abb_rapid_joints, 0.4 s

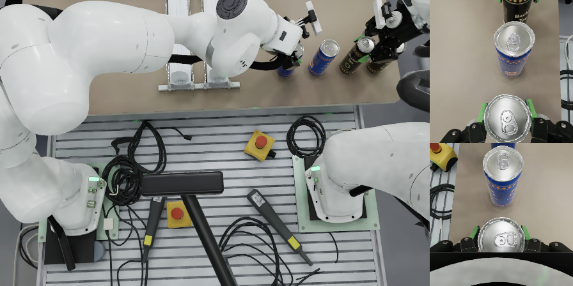R joints 6 -33 -32 -157 13 117 -118, 315 -459 114, -1 49 -87, 100 3 0, 54. L joints -55 24 -11 -110 -20 166 36, 315 -274 107, 10 -57 -82, -98 -18 0, 52. Camera -142 -24 992, 23 -2 -97, -5 -100 1
T_ROB_R: MoveAbsJ [5.8,-33.2,-32.4,-157.5,12.8,117.1,-118.1], vmax, fine, tool0;
T_ROB_R: g_MoveTo 53.7;
T_ROB_L: MoveAbsJ [-54.7,24.1,-10.8,-110.2,-19.7,166.1,35.9], vmax, fine, tool0;
T_ROB_L: g_MoveTo 51.8;

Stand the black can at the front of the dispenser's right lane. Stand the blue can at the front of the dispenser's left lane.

T_ROB_R: MoveAbsJ [8.2,-33.5,-30.2,-151.7,14.1,112.5,-113.6], vmax, fine, tool0;
T_ROB_R: g_MoveTo 14.0;
T_ROB_L: MoveAbsJ [-55.9,19.9,-9.1,-109.2,-18.2,161.0,33.3], vmax, fine, tool0;
T_ROB_L: g_MoveTo 12.1;
